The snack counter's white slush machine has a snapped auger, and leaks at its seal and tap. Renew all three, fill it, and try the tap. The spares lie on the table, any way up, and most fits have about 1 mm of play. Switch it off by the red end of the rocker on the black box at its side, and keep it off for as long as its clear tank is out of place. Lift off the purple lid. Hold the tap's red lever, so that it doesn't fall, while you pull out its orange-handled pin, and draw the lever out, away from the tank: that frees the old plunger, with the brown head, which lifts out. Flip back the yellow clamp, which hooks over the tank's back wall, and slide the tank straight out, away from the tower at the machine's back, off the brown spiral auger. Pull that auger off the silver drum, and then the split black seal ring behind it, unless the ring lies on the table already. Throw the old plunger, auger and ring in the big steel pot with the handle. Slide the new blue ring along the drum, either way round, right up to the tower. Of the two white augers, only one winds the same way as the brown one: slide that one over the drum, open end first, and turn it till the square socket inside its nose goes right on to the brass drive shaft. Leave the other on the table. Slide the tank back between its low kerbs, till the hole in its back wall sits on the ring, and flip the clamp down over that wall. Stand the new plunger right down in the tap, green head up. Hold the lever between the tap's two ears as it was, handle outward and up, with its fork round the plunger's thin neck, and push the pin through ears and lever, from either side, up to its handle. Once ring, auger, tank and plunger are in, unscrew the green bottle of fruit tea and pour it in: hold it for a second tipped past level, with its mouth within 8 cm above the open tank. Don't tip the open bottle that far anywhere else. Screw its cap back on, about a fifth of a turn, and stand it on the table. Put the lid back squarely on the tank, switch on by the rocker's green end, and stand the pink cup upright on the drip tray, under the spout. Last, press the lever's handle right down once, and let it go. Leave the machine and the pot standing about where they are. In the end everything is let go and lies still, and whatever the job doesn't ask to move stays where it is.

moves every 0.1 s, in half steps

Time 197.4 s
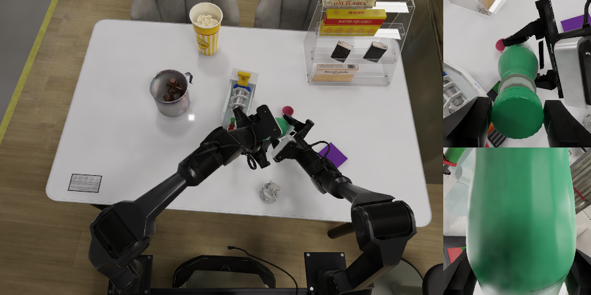C568 R546711357451521584554431549061 L530685337550572548543527414040

L513520515
L511516512
L508520510
L509520512498500502490
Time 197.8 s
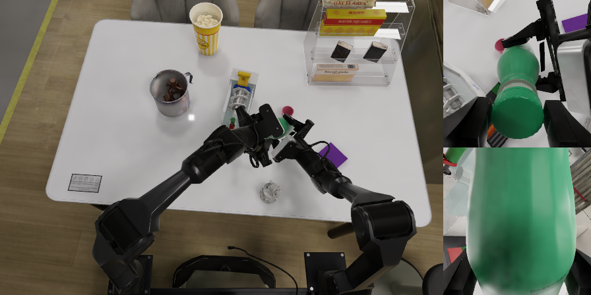C568 R546711357451521584553431549061 L531687339549573547543527414040

L511522512
L509518512
L506512508
L506508506
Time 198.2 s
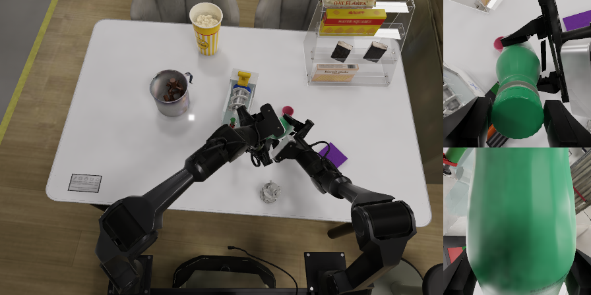C568 R546711357451521584553431549061 L532689340549574547543526414040

L504506504
L504504504
L504504504
L504504504
L502502502
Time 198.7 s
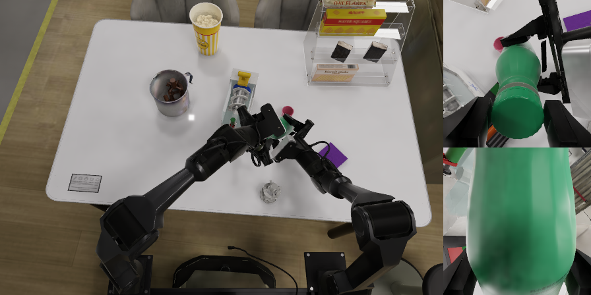C568 R546711357451521584553431549061 L532689340549574547543526414040

hold
hold
hold
L504500504504504502490
L510502508508508502490
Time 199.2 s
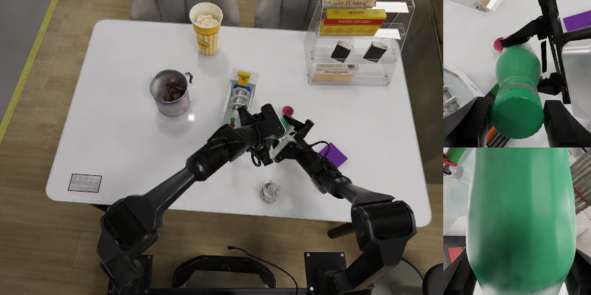C568 R546711357451521584553431549061 L533690340549573547542527414040

L510508506508510504490
L508510504508512506490
L504508502504508504490
L502508500
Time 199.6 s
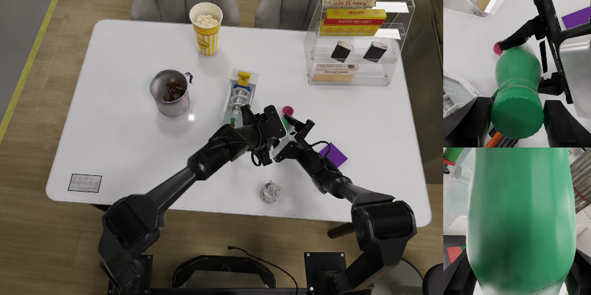C568 R546711357451521585554431548061 L534690341550573547537531412040

L502506500
L502506500
L504506500510514510490
L506504498521528519490
